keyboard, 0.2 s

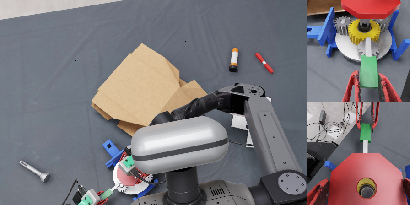R -77 1166 217, -51 72 -47, -68 0 74, 82. L -168 1203 139, 65 54 54, 64 -1 -77, 19. Camera 1287, 0 93 37, 100 0 0

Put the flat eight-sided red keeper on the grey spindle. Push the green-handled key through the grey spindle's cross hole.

R> d1 f9 w1 x41 L> d1 w2 x19
